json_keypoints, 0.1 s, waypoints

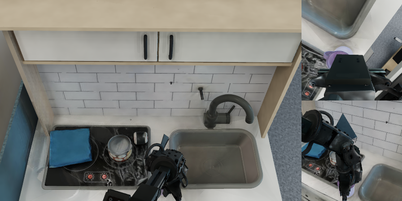R 194 -53 115, 8 2 -100, -84 -53 -8, 6. Camera -182 -16 945, 61 1 -79, 2 -100 0
{"arm": {"points": [184.5, -55.5, 234.3, 204.9, -45.8, 115.8, 183.1, -59.6, 113.7]}}

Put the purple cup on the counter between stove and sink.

{"arm": {"points": [183.2, -55.6, 227.1, 211.8, -39.1, 109.4, 172.6, -64.1, 105.6]}}
